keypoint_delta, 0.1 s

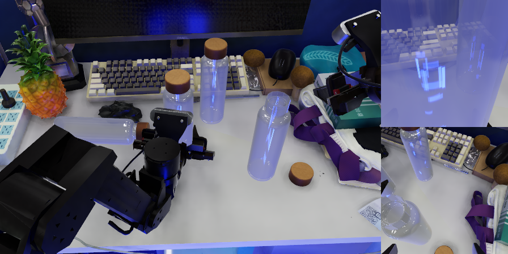R 241 364 441, -39 63 67, 86 1 50, 63. L -25 554 523, 17 16 97, 98 2 -17, 63. Camera 625, 0 72 69, 100 0 0

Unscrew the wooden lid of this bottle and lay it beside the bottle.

R500500500496500498504500502 L500497501462494507542496493
